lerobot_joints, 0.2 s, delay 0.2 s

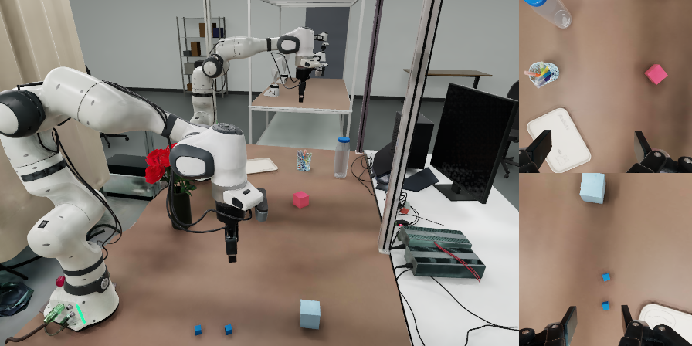R joints 5 -15 -2 -132 -1 118 -11, 468 -506 304, 0 0 -100, 26 -97 0, 53. L joints 8 4 -9 -81 2 85 -3, 566 533 508, -1 2 -100, 3 -100 -2, 89. Camera 677 -1190 868, -17 89 -42, 98 19 0
{"right_j1.pos": 4.7, "right_j2.pos": -14.7, "right_j3.pos": -2.3, "right_j4.pos": -132.2, "right_j5.pos": -0.7, "right_j6.pos": 118.4, "right_j7.pos": -11.4, "right_grip.pos": 59, "left_j1.pos": 7.6, "left_j2.pos": 4.4, "left_j3.pos": -8.6, "left_j4.pos": -81.0, "left_j5.pos": 1.7, "left_j6.pos": 84.6, "left_j7.pos": -2.5, "left_grip.pos": 100}

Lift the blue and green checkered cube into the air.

{"right_j1.pos": 4.5, "right_j2.pos": -19.9, "right_j3.pos": -3.4, "right_j4.pos": -145.5, "right_j5.pos": -1.7, "right_j6.pos": 127.2, "right_j7.pos": -16.3, "right_grip.pos": 60, "left_j1.pos": 7.6, "left_j2.pos": 4.4, "left_j3.pos": -8.6, "left_j4.pos": -81.0, "left_j5.pos": 1.7, "left_j6.pos": 84.6, "left_j7.pos": -2.5, "left_grip.pos": 100}
